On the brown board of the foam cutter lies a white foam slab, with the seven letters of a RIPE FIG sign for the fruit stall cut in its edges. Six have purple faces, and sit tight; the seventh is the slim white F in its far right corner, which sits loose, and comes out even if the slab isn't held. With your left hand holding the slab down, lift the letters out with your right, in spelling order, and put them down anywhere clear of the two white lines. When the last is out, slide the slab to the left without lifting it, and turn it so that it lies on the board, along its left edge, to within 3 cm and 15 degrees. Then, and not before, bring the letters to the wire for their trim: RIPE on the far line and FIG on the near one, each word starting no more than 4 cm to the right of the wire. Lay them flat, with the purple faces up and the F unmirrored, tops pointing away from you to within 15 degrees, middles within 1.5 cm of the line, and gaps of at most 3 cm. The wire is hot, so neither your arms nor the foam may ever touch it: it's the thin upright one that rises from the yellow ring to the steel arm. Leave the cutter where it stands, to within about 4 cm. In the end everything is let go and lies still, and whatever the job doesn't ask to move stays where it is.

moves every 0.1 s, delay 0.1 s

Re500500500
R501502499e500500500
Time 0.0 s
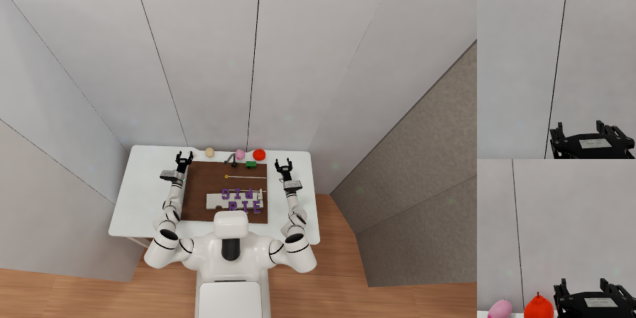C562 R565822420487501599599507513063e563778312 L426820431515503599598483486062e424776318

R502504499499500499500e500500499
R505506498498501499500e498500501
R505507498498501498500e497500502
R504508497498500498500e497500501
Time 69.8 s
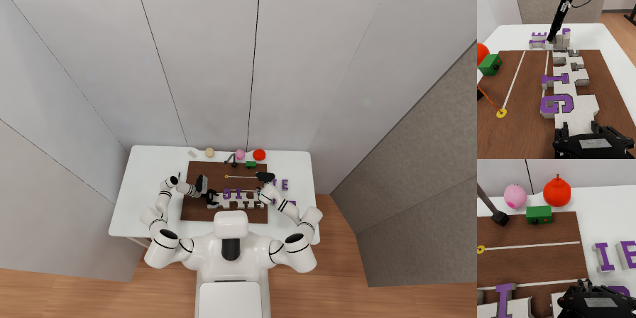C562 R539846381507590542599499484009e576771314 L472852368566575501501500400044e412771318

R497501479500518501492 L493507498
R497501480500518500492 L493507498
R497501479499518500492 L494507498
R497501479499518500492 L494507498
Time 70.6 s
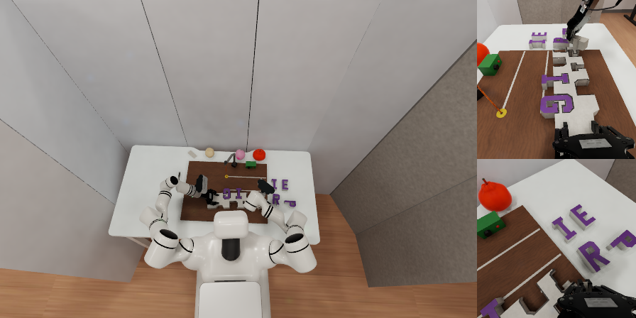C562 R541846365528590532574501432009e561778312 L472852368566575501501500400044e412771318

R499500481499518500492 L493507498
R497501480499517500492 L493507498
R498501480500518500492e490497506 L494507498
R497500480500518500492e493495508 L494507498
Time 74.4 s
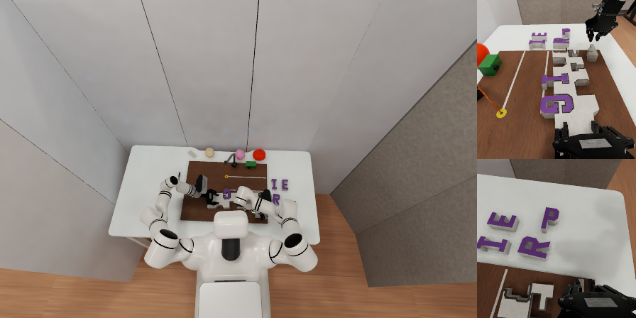C562 R541848345541591504513498401019e553770323 L472852368566575501501500400044e412771318

R485495519500481501500 L494509498
R483498519500482501500 L494508498
R481499519500482501529e495486513 L493508498
R482498518499482501529e496484513 L493509498
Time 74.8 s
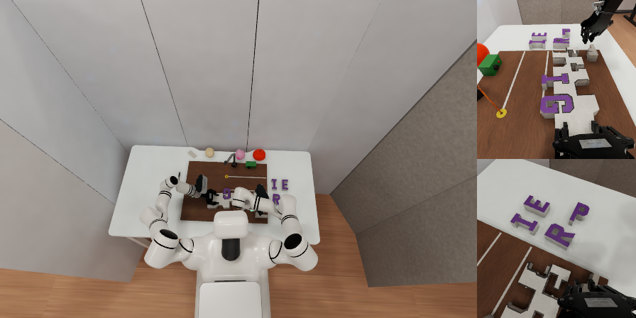C562 R534846352537592514541498409024e552766327 L472852368566575501501500400044e412771318

R483497521500482501518 L494509498
R484498521500482501500 L494508498
R482499519500482501500 L493508498
R483498519500483501500 L493509498
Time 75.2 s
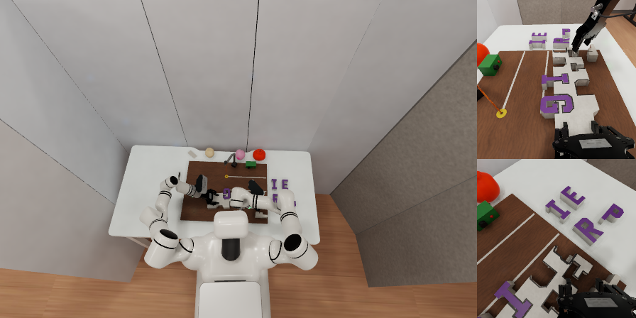C562 R526846359531592522565497424047e551761331 L472852368566575501501500400044e412771318

R482498519500482501500 L493509498
R483498520500482501500 L493508498
R483499519499482502500e501486509 L493508498
R484498519500483501500e501486508 L493509498
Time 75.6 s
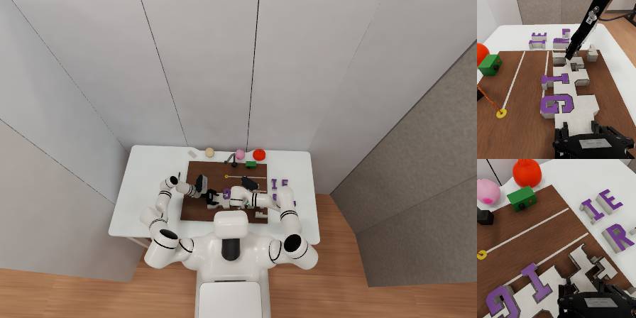C562 R518846366522593528584497445047e550758333 L472852368566575501501500400044e412771318

R484497521500483501500 L493509498
R482498519500482501500 L493508498
R483498519500483501500 L493508498
R483498519499482502500 L493509498
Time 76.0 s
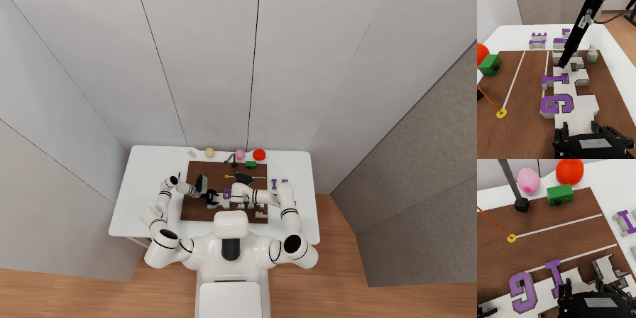C562 R511846373512594532595498470047e550754335 L472852368566575501501500400044e412771318

R485500519500483502500 L493509498
R486501518500484501500 L493508498
R489509516500488501500 L493508498
R492513516500493501500 L493509498
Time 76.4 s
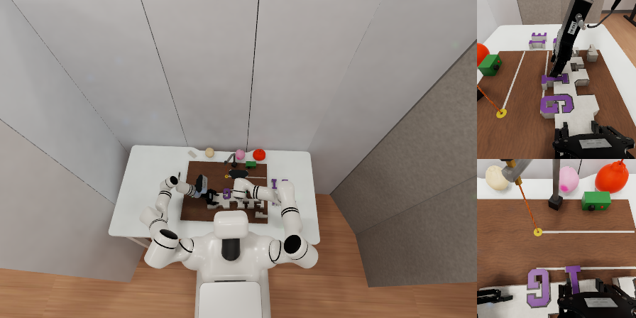C562 R504846380502594533600499496047e550752336 L472852368566575501501500400044e412771318

R495511507499497500500 L493509498
R495510503 L493508498
R496512503 L493508498
R498512503 L493509498
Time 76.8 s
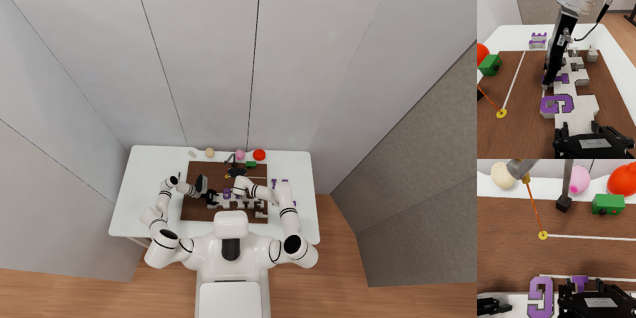C562 R502851384500594533600499500047e548753336 L472852368566575501501500400044e412771318

R498510501 L493509498
R499509500 L493508498
R499507500 L493508498
R499506501 L493509498
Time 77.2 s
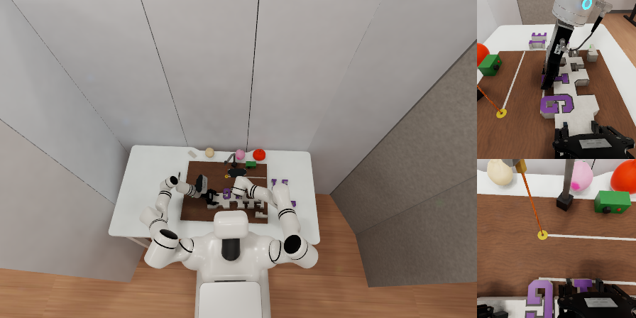C562 R502855385500594533600500500047e546755335 L472852368566575501501500400044e412771318

R498507501 L493509498
R498507501 L493508498
R498504500500500500472e497497502 L493508498
R498501499500500500472e499495502 L493509498
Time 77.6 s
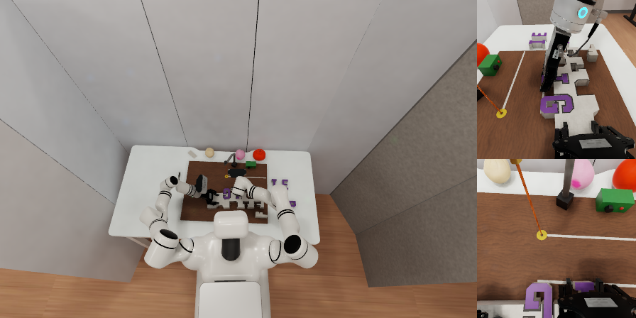C562 R502857386501595533600499500042e545756334 L472852368566575501501500400044e412771318

R498499501500500501483 L493509498
R500499502501500500490 L493508498
R500499502501500500490 L493508498
R500499502500500500490 L493509498
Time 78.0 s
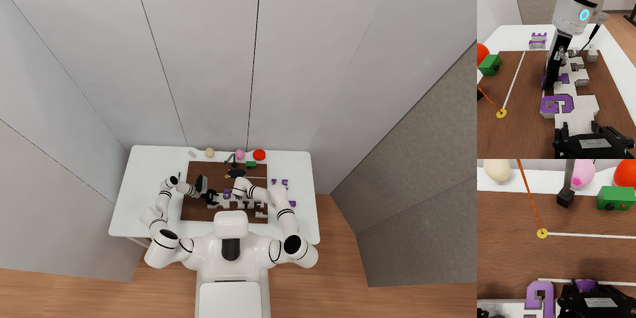C562 R502858385500595532600500500030e544755334 L472852368566575501501500400044e412771318

L493509498
L493508498
L493508498
L493509498
L493509498
L493508498
L493508498
L493509498
R500498500 L493509498
R499496499 L493508498
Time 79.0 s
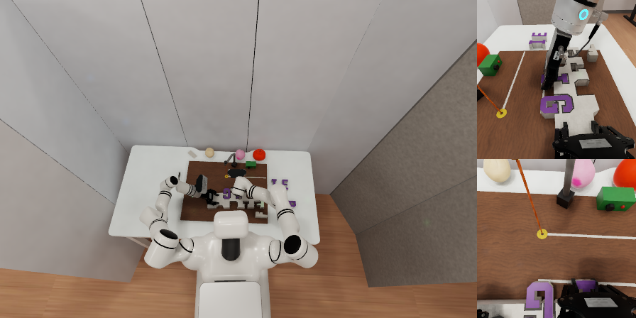C562 R502857386500595532600500500030e544755335 L473852368566575501501500400044e412771318

R499494499 L493508498
R499493500 L493509498
R499493500 L493509498
R499493500 L493508498
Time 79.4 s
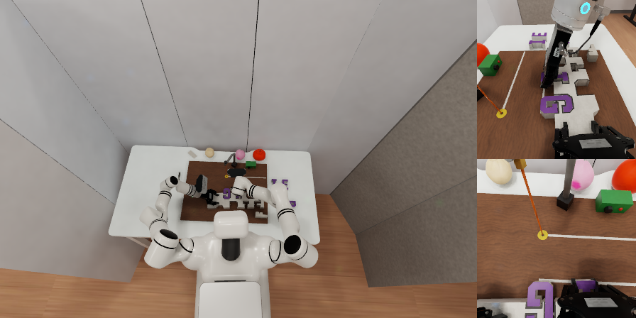C562 R502855386501595533600499500030e545754335 L473852368566575501501500400044e412771318

R499493500 L493508498
R499493500 L493509498
R499493500 L493509498
R500492500 L493508498
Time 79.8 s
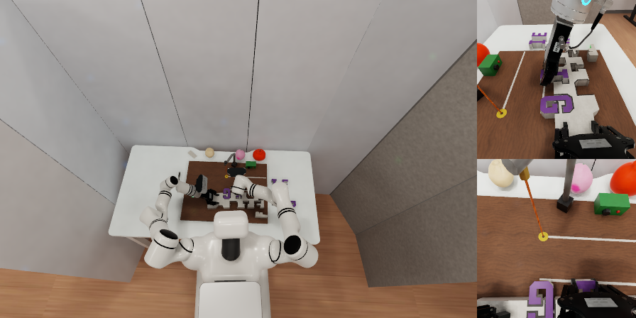C562 R502853386501595532600499500030e546752336 L473852368566575501501500400044e412771318

R500493500e503491504 L493508498
R500494500e502491504 L493509498
R500493500 L493509498
R500495497 L493508498
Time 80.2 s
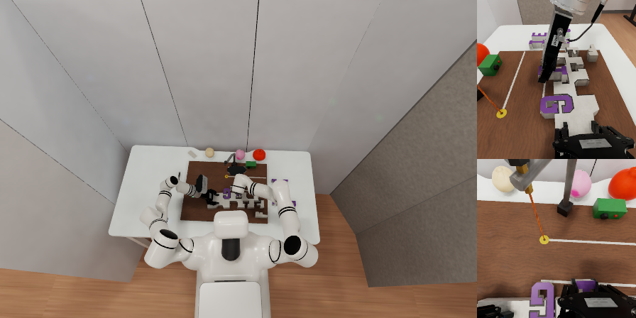C562 R502849387500594533600500501030e546750337 L473852368566575501501500400044e412771318

R501496496 L493508498
R501495496 L493509498
R501495497 L493509498
R501498497 L493508498
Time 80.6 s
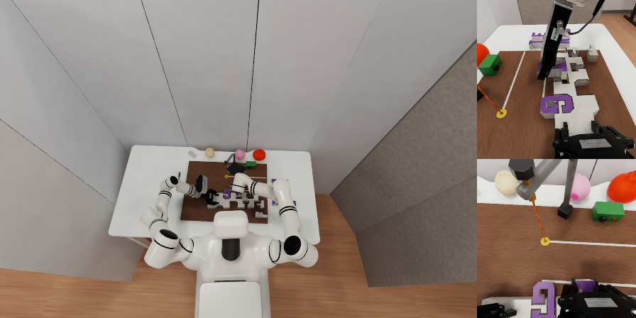C562 R501847387500594533600500501030e547748338 L473852368566575501501500400044e412771318

R501501496 L493508498
R501502495 L493509498
R501502496 L493509498
R502502496 L493508498
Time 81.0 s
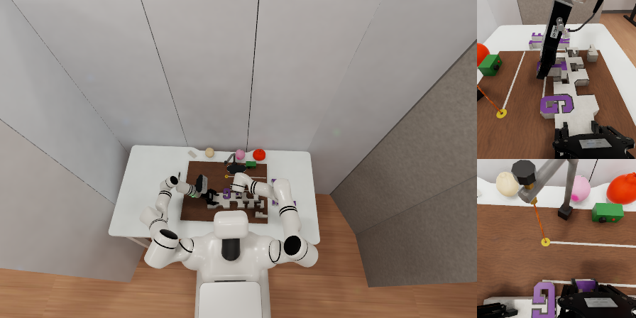C562 R501846387500594533600500501030e547748338 L473852368566575501501500400044e412771318

R502502496 L493508498
R501502497 L493509498
R501501498 L493509498
L493508498
L493508498
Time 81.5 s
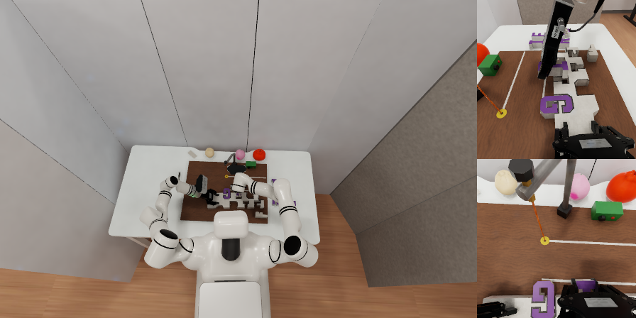C562 R502847386500595533600500500030e548748338 L473852368566575501501500400044e412771318

L493509498
L493509498
R500500492500491500490 L493508498
R499500485500483500490 L493508498
R500500483500481501490 L493509498
R501499485501481501490 L493509498
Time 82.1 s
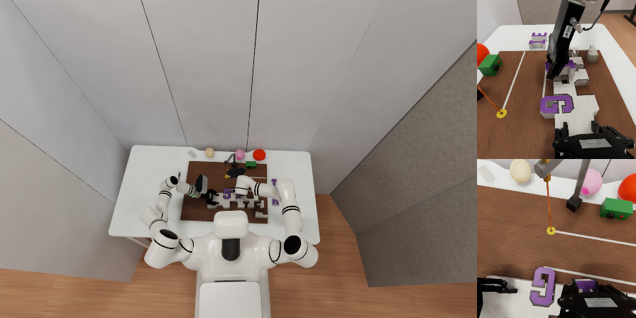C562 R502847381495595532599499517030e553747338 L473852368566575501501500400044e412771318

R501499484501482500490 L493508498
R500498484500482500490 L493508498
R499498484500481501490 L493509498
R500499484500482501490e522502494 L493509498
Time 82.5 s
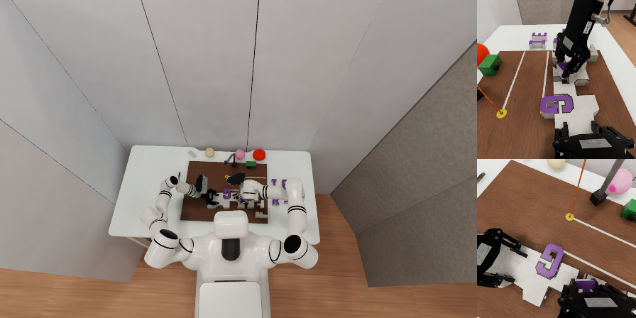C562 R502847373486595529590499544030e561746338 L473852368566575501501500400044e412771318

R500499484500482501490e520503493 L493508498
R500499483500482501490 L493508498
R501499483500482501490 L493509498
R500499483500481501490 L493509498
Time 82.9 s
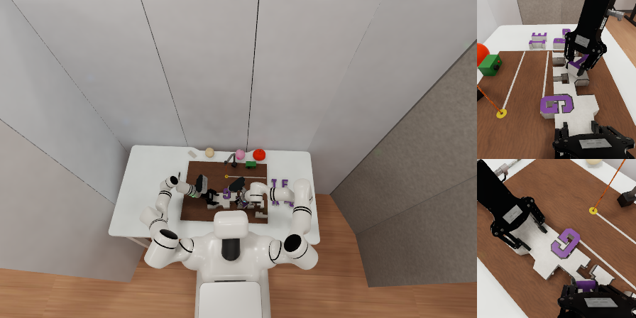C562 R502847366478595524573500568030e569745337 L473852368566575501501500400044e412771318

R500499483500481500490 L493508498
R499498484500482500490e513503494 L493508498
R498497484500482501490e513505492 L493509498
R501501481499483501490 L493509498
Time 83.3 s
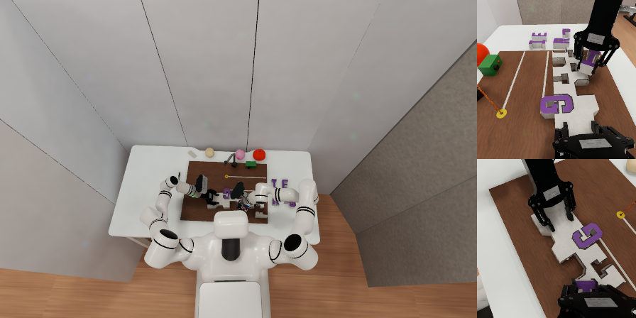C562 R502846359472595517550499587030e574744335 L473852368566575501501500400044e412771318

R500500482500482501490 L493508498
R499498484500482501490 L493508498
R498498484500482500490 L493509498
R498498485500482500490e505505496 L493509498
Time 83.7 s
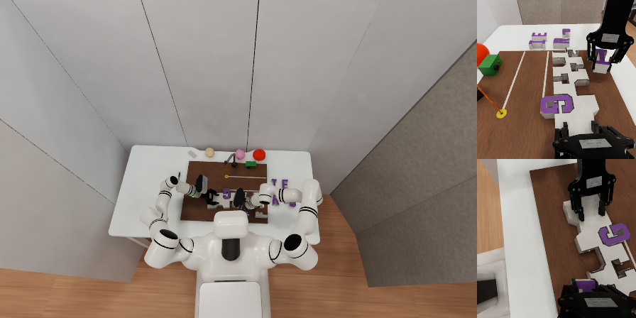C562 R503847350469595507523500597030e577743335 L473852368566575501501500400044e412771318

R498503487500482501490e504512494 L493508498
R500512486499483501490 L493508498
R499515490499483500490 L493509498
R496513494499486501490 L493509498
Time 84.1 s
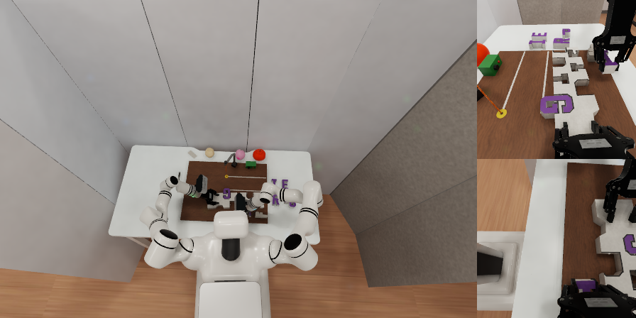C562 R504849345468595499495499600030e578745333 L473852368566575501501500400044e412771318

R496509496500490501490e496515496 L493508498
R496508497500495501490e498516494 L493508498
R498510496 L493509498
R498508498499498500490 L493509498
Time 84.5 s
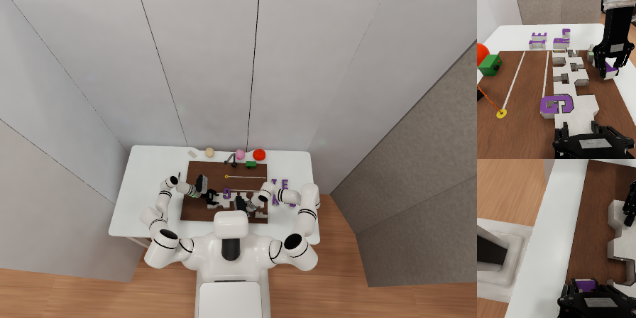C562 R503853343468594495482500598030e576749332 L473852368566575501501500400044e412771318

R498507499 L493508498
R498507498500499500490 L493508498
R498507498500498500490 L493509498
R497504500e499510495 L493509498
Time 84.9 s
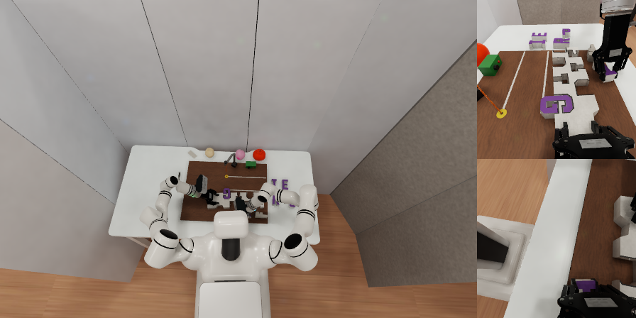C562 R503856343469595493479500598030e575751332 L473852368566575501501500400044e412771318

R497502500500500501514e500509495 L493508498
R498502497500500500509 L493508498
R499501499500500500505 L493509498
R497499500 L493509498
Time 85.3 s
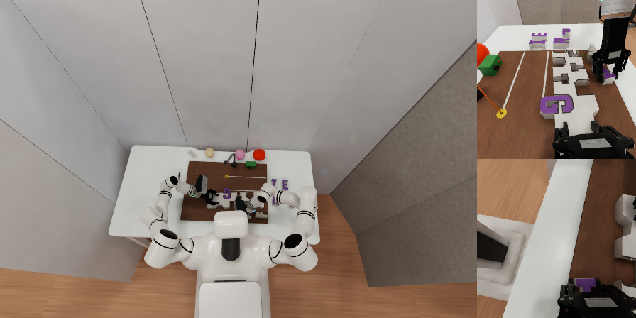C562 R503857343469595493479500598039e575753331 L473852368566575501501500400044e412771318

R498499500 L493508498
L493508498
L493509498
L493509498
L493508498
L493508498
L493509498
L493509498
L493508498
L493508498
R500488500 L493509498
R500476500500502500500 L493509498
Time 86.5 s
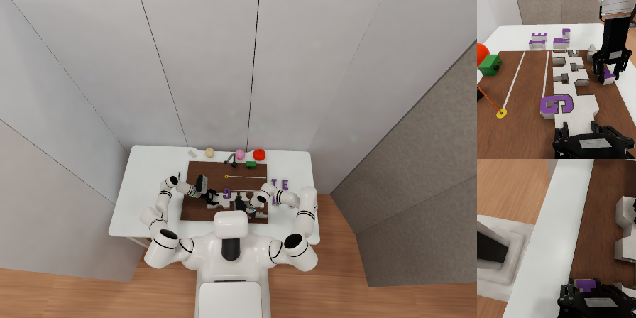C562 R502856342468594493479500598038e575753331 L473852368566575501501500400044e412771318

R502477504501509500500 L493508498
R504484506501516500500 L493508498
R501489508501517500500 L493509498
R499492510501517500500 L493509498
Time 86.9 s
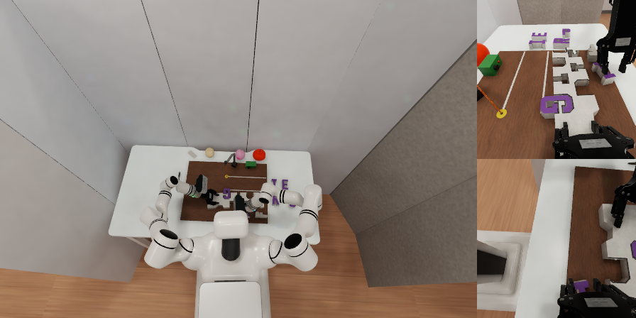C562 R501848343466594499497500600038e579749331 L473852368566575501501500400044e412771318

R498495512501518500500 L493508498
R497498513501518500500 L493508498
R495500513501517500520 L493509498
R493500513500517501520 L493509498
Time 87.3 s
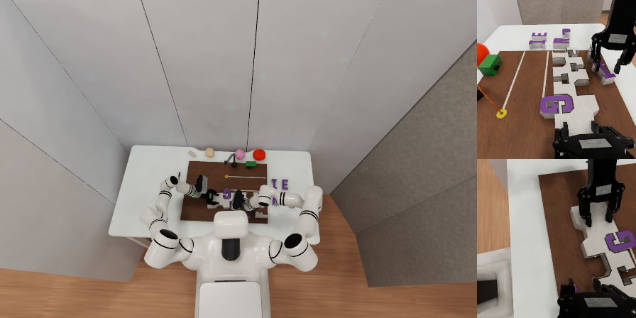C562 R500846349466594510525499597042e579751330 L473852368566575501501500400044e412771318

R493501513500517501512 L493508498
R494502514500517500500 L493508498
R494501514500518500500 L493509498
R493501514500518500500 L493509498
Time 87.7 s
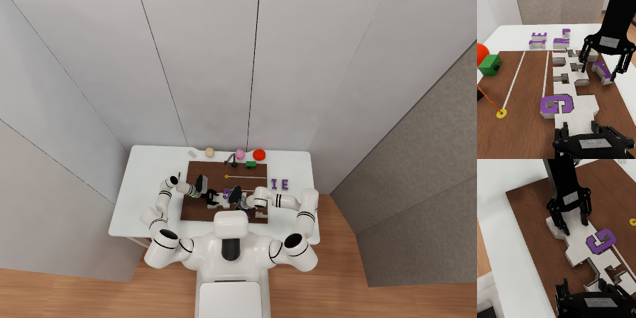C562 R496845356469593519551500586057e575756329 L473852368566575501501500400044e412771318

R492501513500517500500 L493508498
R492501514501517500500 L493508498
R492501514501517500500 L493509498
R492501513500518500500 L493509498
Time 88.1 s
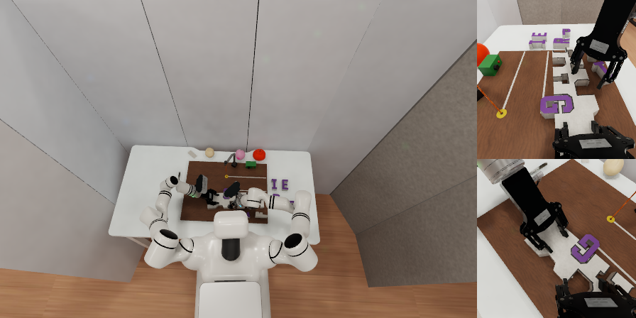C562 R493845363474593527573500569057e567761329 L473852368566575501501500400044e412771318

R492500514500518500500 L493508498
R492501513500517500500 L493508498
R492501513500517500500 L493509498
R492501513500518500500 L493509498
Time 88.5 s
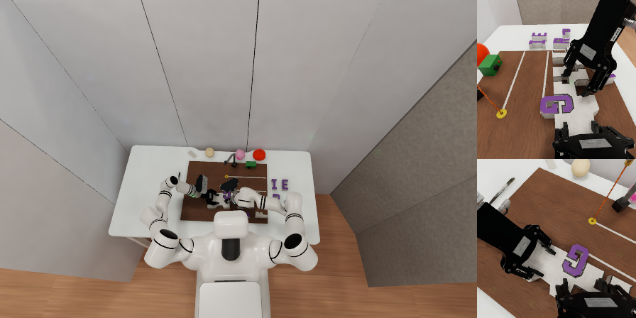C562 R490845369482592534589501545057e558764328 L473852368566575501501500400044e412771318

R491500513500518500500 L493508498
R491501513500517500500 L493508498
R492503512501517500500e472491505 L493509498
R494504511501518500500e471488506 L493509498
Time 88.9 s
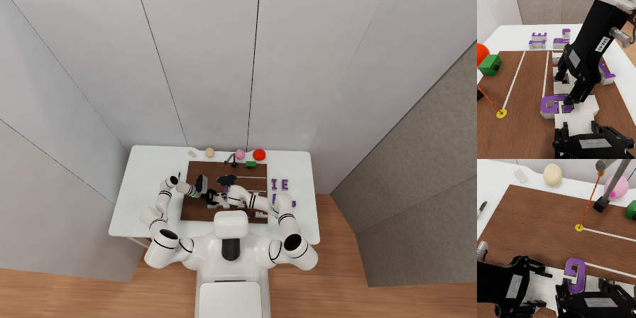C562 R487845375489592537598502522057e547765328 L473852368566575501501500400044e412771318

R493507514500512500500 L493508498
R493512514500506500500 L493508498
R496509507 L493509498
R498509504 L493509498
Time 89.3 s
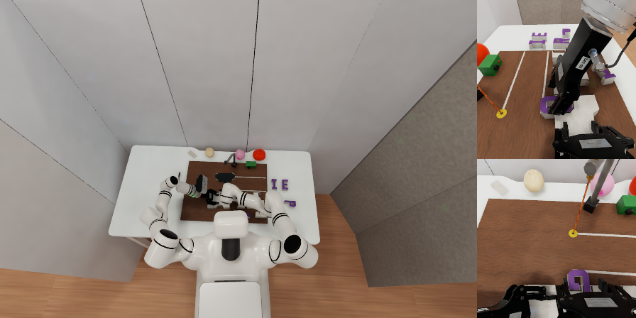C562 R485849380497592539600503502057e537761329 L473852368566575501501500400044e412771318

R500512505e492492504 L493508498
R501512505e492491504 L493508498
R500507505 L493509498
R501507504 L493509498
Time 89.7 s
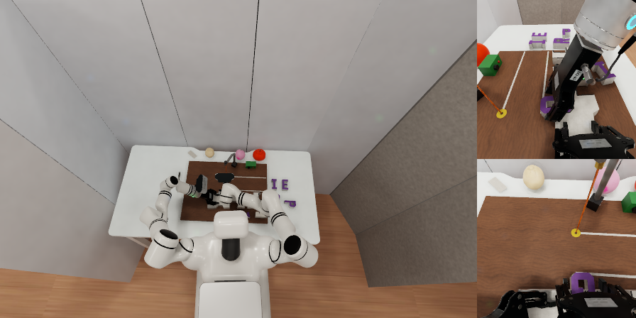C562 R484853382496592539600503502057e534760329 L473852368566575501501500400044e412771318

R500506502 L493508498
R500506502 L493508498
R500506502e492494502 L493509498
R499507502e492493502 L493509498
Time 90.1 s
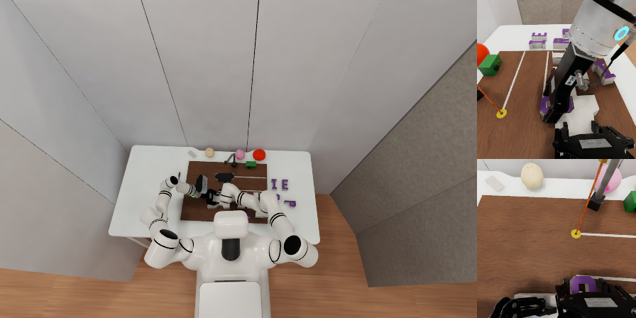C562 R484856383497592539600503502057e532760328 L473852368566575501501500400044e412771318

R500502503 L493508498
R501501501500501499472 L493508498
R500500500500500500472 L493509498
R500500500500500500482 L493509498
